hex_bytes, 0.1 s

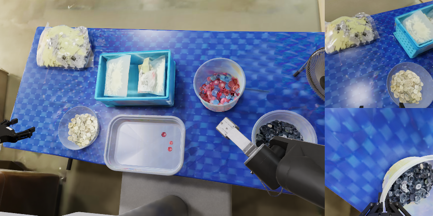R 124 812 50, 13 98 12, 73 -18 66, 3. L -619 693 151, 24 82 52, 90 1 -43, 70. Camera 869, -21 94 25, 98 22 0

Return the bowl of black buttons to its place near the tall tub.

8517987B07F981B773FFF800800800800800800000
